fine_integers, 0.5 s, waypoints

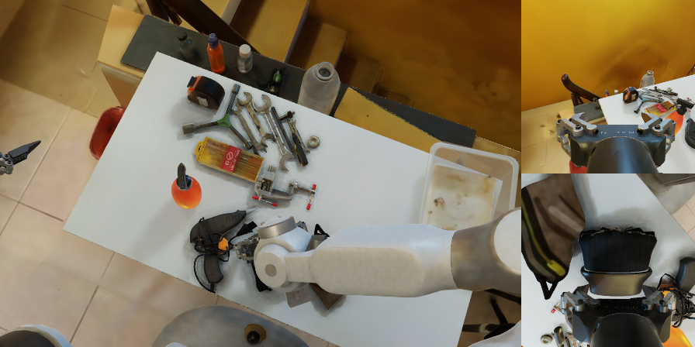R 321 44 10, 21 19 -96, -66 75 1, 95. L 305 475 273, 79 -28 -55, -34 -94 -1, 102. Camera 151 -9 1089, 26 10 -96, 37 -93 0
32092,4401,1024,-10029,26892,1584,9532,30502,47464,27273,25930,-4697,14040,10180

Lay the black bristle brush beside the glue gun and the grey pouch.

32223,4317,2171,-10047,26845,1523,10180,30502,47464,27273,25930,-4697,14040,10180
